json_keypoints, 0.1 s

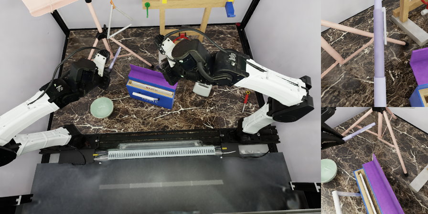R 182 -17 370, 58 59 -56, 71 -71 0, 26. L 257 209 241, 77 -32 -55, -48 -86 -17, 9. Camera -189 -3 878, 38 -1 -92, -4 -100 -1
{"right": {"points": [111.7, -88.0, 436.4, 165.6, -1.0, 369.8, 198.0, -33.1, 369.5]}, "left": {"points": [164.1, 247.7, 306.4, 250.1, 196.7, 238.5, 264.0, 221.8, 243.5]}}

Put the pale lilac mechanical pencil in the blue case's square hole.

{"right": {"points": [104.1, -99.1, 469.4, 172.9, -7.2, 427.1, 200.7, -44.0, 418.5]}, "left": {"points": [162.4, 222.9, 350.0, 257.5, 162.6, 307.4, 268.2, 178.3, 313.7]}}
